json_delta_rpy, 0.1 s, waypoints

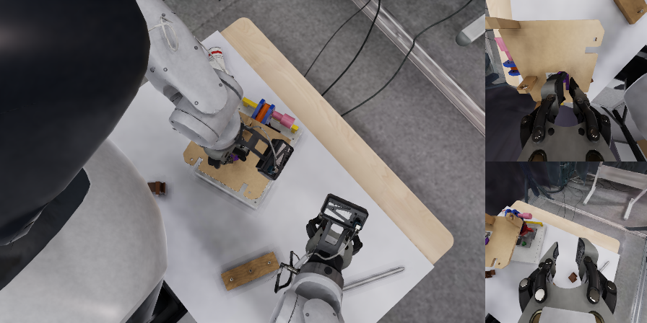R 374 -203 248, 80 38 -47, 42 -91 -1, 34. L 289 19 219, 8 -9 -99, -94 -33 -5, 5. Camera 142 -192 1115, 17 20 -96, 76 -65 0

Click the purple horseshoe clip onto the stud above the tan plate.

{"right": {"position": {"x": 0.5, "y": -0.1, "z": -0.3}, "rotation": {"roll": -0.4, "pitch": -0.1, "yaw": 0.4}}, "left": {"position": {"x": 1.8, "y": 1.2, "z": 0.1}, "rotation": {"roll": 0.6, "pitch": 0.7, "yaw": -0.2}, "grip": 0.00}}
